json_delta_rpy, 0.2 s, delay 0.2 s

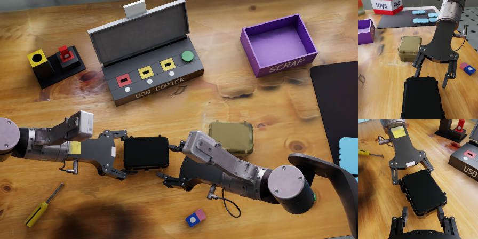R 329 21 36, 37 78 -50, 91 -42 0, 55. L 354 106 18, -1 -84 -54, -100 1 0, 62. Camera 125 14 812, 36 -2 -93, -5 -100 0

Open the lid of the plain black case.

{"right": {"position": {"x": 0.6, "y": 0.2, "z": 1.8}, "grip": 0.79}, "left": {"position": {"x": -0.1, "y": 0.7, "z": -1.0}, "rotation": {"roll": 0.2, "pitch": 0.0, "yaw": 0.1}, "grip": 0.67}}
